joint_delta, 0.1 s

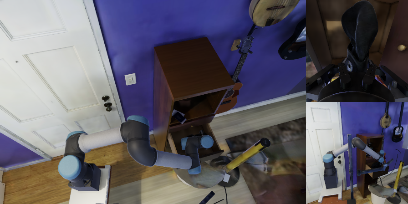R joints -268 -26 63 -138 -67 -188, 827 261 -85, 16 39 -91, -25 91 35, 55. Camera 446 -258 1325, 1 51 -86, 100 -1 0

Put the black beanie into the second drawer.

R495525493487535506461
